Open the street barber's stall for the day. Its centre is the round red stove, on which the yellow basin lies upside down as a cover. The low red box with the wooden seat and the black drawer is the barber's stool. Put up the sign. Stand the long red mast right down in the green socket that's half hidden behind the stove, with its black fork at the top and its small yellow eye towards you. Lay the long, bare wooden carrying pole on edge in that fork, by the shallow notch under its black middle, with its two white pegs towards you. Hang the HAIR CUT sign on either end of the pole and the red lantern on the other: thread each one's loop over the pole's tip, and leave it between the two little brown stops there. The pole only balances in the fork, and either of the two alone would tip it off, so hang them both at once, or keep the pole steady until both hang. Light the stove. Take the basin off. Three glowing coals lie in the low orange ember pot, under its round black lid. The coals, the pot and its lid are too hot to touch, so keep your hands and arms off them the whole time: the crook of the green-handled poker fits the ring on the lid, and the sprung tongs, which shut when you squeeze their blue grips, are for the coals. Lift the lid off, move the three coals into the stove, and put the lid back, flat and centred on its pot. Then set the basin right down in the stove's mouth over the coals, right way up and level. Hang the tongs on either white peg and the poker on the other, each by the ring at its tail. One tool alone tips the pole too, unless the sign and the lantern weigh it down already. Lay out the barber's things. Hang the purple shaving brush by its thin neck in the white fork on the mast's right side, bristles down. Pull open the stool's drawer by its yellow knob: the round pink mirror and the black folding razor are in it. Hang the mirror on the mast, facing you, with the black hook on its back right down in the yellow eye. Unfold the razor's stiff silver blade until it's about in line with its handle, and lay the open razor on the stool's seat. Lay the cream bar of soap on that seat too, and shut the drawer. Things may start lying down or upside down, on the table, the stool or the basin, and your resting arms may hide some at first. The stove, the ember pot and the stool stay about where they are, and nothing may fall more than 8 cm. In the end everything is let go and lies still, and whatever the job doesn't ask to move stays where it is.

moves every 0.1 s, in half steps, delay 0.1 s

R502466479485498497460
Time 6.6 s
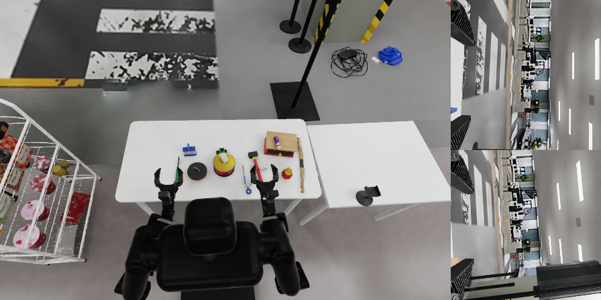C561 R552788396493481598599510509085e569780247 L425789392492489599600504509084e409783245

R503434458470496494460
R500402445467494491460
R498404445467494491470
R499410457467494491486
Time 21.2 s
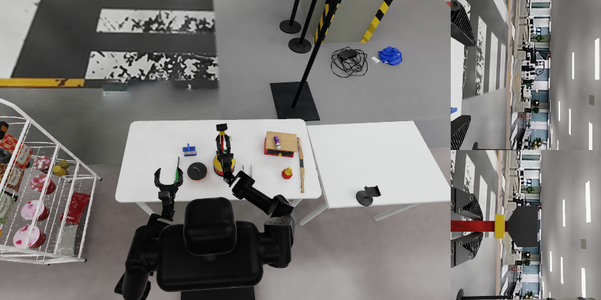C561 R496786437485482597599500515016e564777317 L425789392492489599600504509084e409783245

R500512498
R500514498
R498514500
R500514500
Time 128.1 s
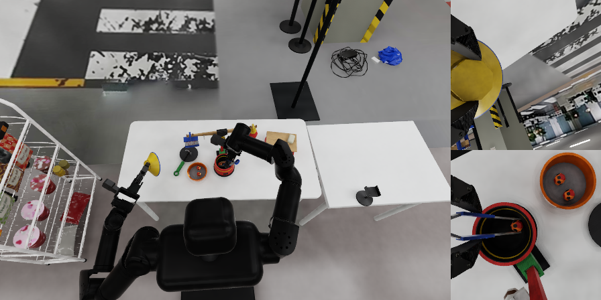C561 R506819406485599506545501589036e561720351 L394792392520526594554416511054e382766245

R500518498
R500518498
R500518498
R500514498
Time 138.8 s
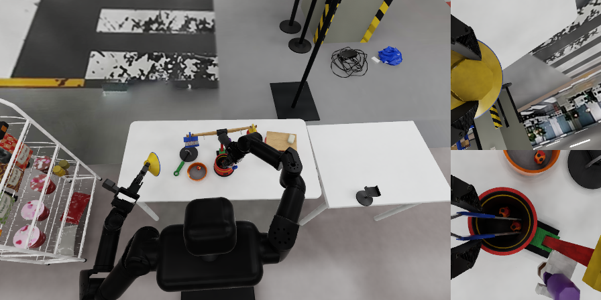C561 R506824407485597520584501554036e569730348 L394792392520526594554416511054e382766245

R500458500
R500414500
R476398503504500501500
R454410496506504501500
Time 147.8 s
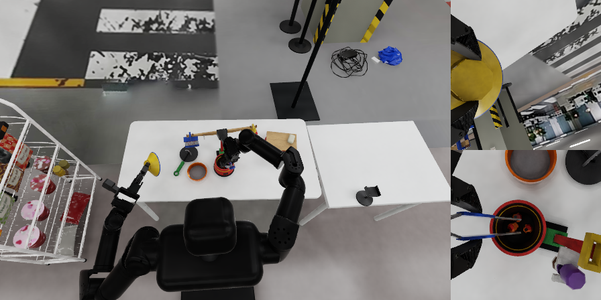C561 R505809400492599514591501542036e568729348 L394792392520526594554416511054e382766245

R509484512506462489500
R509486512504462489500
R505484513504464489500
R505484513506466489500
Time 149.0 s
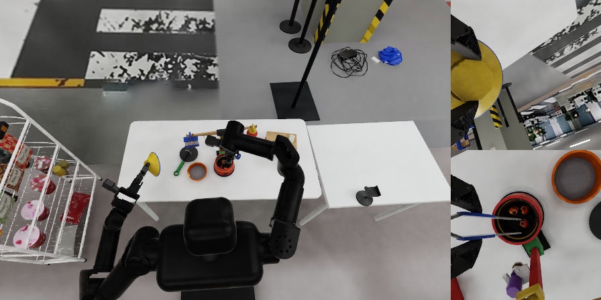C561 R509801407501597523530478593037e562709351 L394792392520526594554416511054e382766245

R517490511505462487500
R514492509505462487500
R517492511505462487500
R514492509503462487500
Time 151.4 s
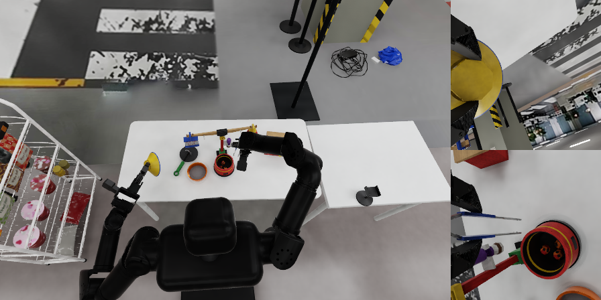C561 R522797421492590544401487508037e570684341 L394792392520526594554416511054e382766245

R510500508502480491500e504504501
R506500509503480493500
R504502507503468493500
R508502507501478494500
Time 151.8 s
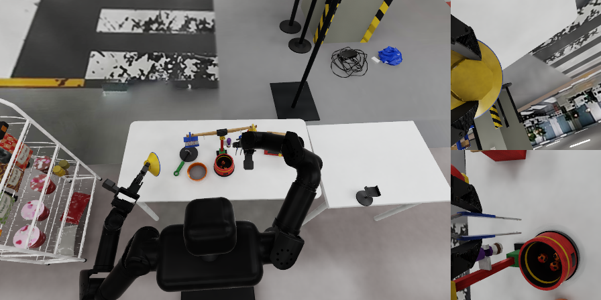C561 R523796423490589544401493491037e570684341 L394792392520526594554416511054e382766245

R507500505502494498500
hold
hold
hold
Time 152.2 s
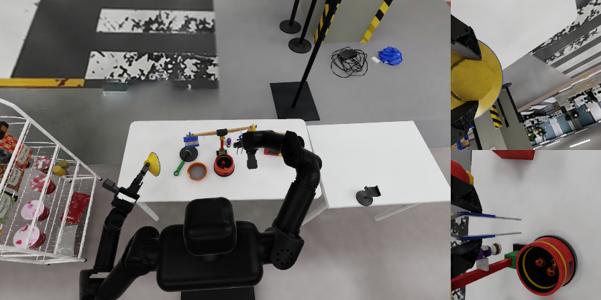C561 R524797424489589544401495485037e569684342 L394792392520526594554416511054e382766245

hold
R496500511498500498500
R495502524
R492504530
R493506526
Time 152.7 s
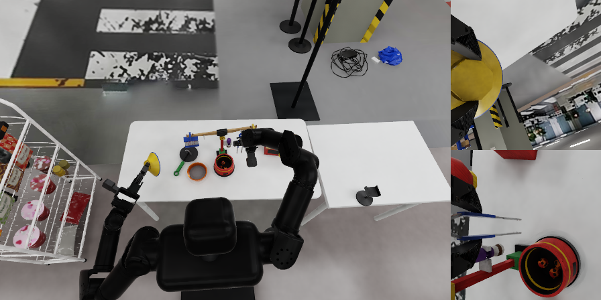C561 R524796427490590543401496485037e567685343 L394792392520526594554416511054e382766245

R493506516
R493506514
R494506511
R493506514
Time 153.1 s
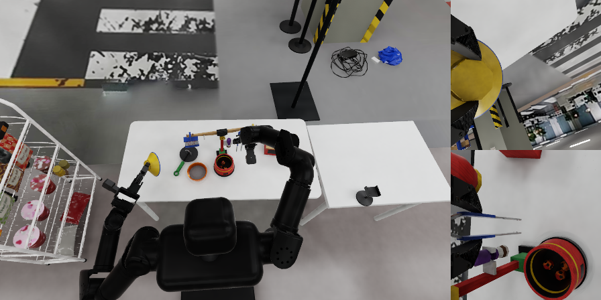C561 R523797431490590543401496485037e564687345 L394792392520526594554416511054e382766245

R494506511
R493510508
R495514505e504520507
R496512501e507518505
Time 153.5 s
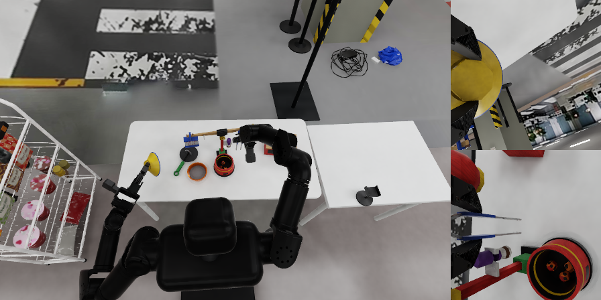C561 R523799433490589543401496485037e563689346 L394792392520526594554416511054e382766245

R498506498
hold
hold
hold
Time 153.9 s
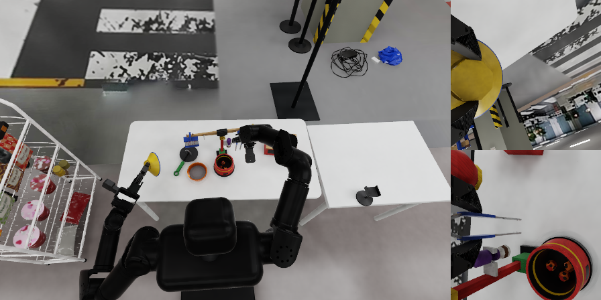C561 R522799433489590543401496485037e564691346 L394792392520526594554416511054e382766245

hold
R500502500498500500525
R500502500498500500525
R498500500500500500520
R496500499500500500509
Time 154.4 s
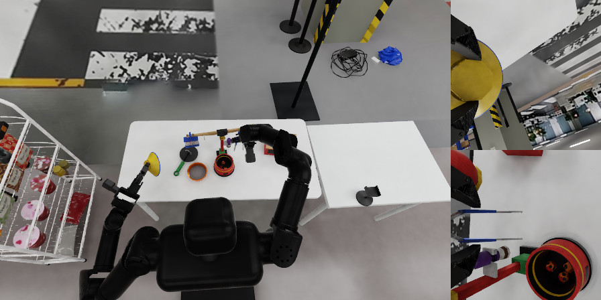C561 R523799433490590543401496485056e564691346 L394792392520526594554416511054e382766245

hold
hold
hold
hold
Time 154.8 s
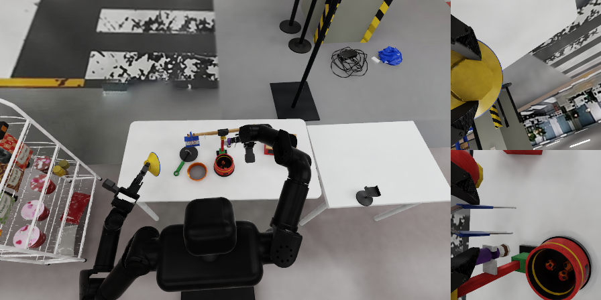C561 R522799433489590543401495485061e564690346 L394792392520526594554416511054e382767245

R504492471498500502500 L520496500504504489490
R506486441 L543492499508506478490
R506482435499500504500 L547494498509508476490
R489488441494502518500 L555492498513510473490
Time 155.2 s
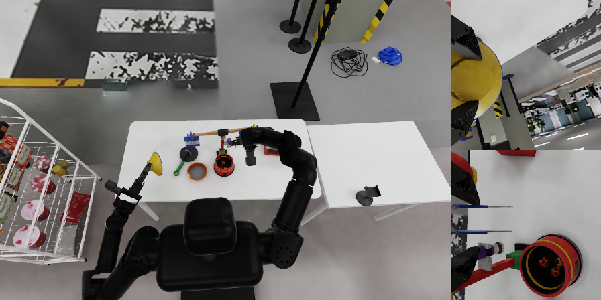C561 R523798426488590542401494485061e569688343 L400791391525520595546411507054e384768245

R478492447488504531500 L563490497514510468490
R470494455486504538500 L573492497513512465490
R465494462486504538500e553528482 L571490497515512466490
R466496466486504538500e550534485 L571488497515510466490
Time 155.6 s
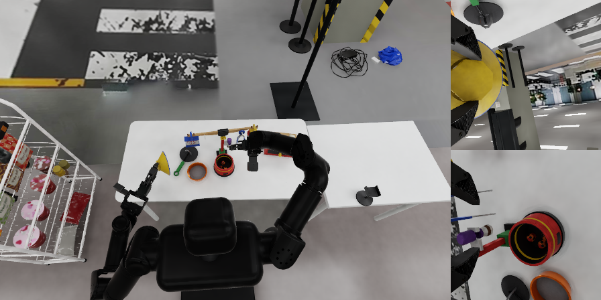C561 R518796416470589536405472489061e579688339 L413788390535504593525403494054e389773246

R464500465486504540500 L573490497513512465490
R466500466486506538500 L573490497515512464490
R468502464486506538500 L569490499515512466490
R467502462486504538500 L573490497515512464490
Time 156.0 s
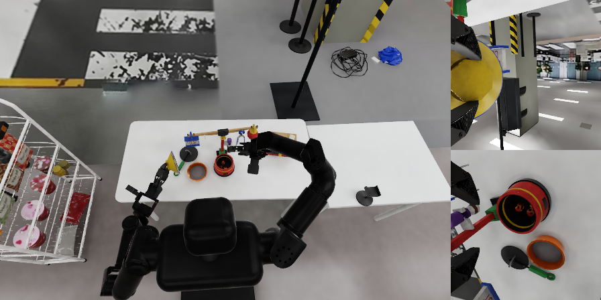C561 R511795410447580529416446496061e587695336 L427786389541484590499402483054e396778248

R467502462485504536500 L571488497515512464490
R468500464485504536500 L573490497513512465490
R468500464486504538500 L573490499513512466490
R470502466484504538500 L573488499515512466490e528520543
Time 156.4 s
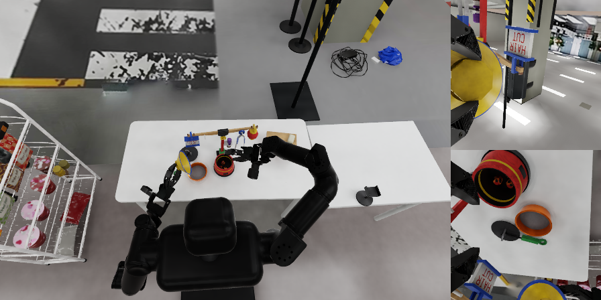C561 R503794402428566523433426504061e592701335 L441783388542464583473407473054e404784254

R470502466484504538500 L573490499515512464490e525518548
R470502467485506536500e515554495 L547496500508508480490
R470504466485506536500e513554493 L521502502501504494490
R468500464486504538500
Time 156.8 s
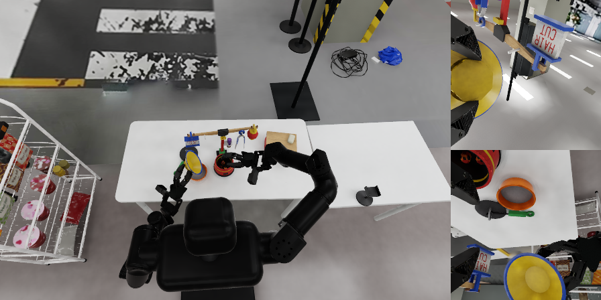C561 R496794396414546520456411514061e594710334 L452782388539450578455416469054e408787260

R468502464484504538500
R470502466483504536500 Le483496506
R468504464485504536500 Le479494507
R468502466485504536500
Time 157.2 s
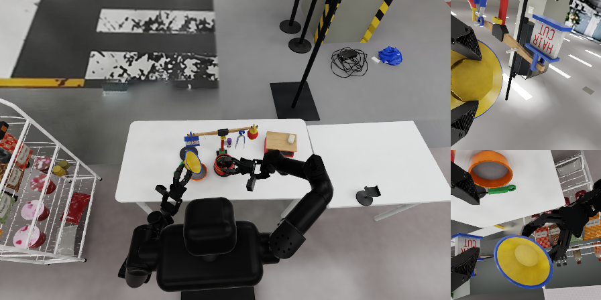C561 R490792389404523519482405525061e594720335 L452782388538450578455416469054e407786261

R468504464485504536500
R481506478490502521500e492542500
R483506479492502518500e493540497
R482496483491504524500
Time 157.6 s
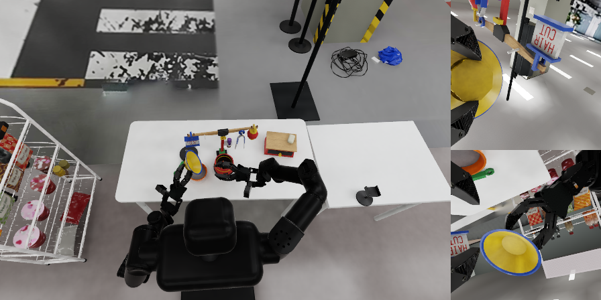C561 R484791384402502520505406533061e591730336 L452781388539450578455416469054e406786261

R480504476491502522500
R489506486494500511500
R492502490496500509500 Le487496505
R492498491496502511500 Le487496505
